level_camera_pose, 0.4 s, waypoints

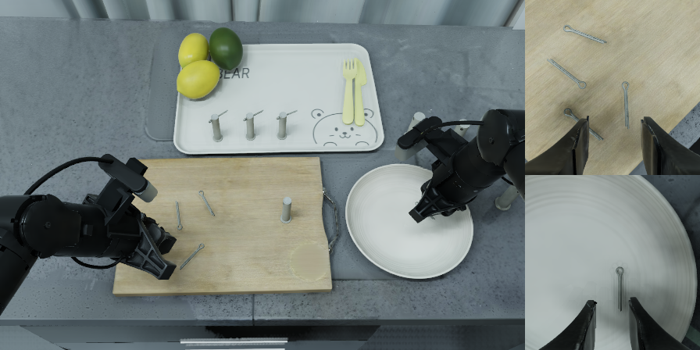R 257 652 338, -10 99 12, 77 0 63, 20. L -144 597 258, 39 87 31, 75 -11 -65, 31. Camera 705, 0 86 51, 100 1 0
R564663335490599512577500563020 L464649315539587531575489435031

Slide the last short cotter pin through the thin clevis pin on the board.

R567663334496599511577496564020 L463644318552573544571492430032
